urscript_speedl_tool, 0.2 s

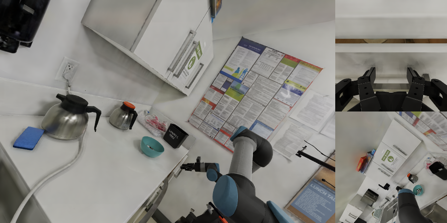R 474 515 1088, -72 62 31, 41 1 91, 56. Camera 433, 9 15 98, 85 -52 0

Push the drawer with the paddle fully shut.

speedl(in_tool([0.022, 0.002, 0.027, 0.00, 0.00, 0.00]), a=5)
rq_move(88)
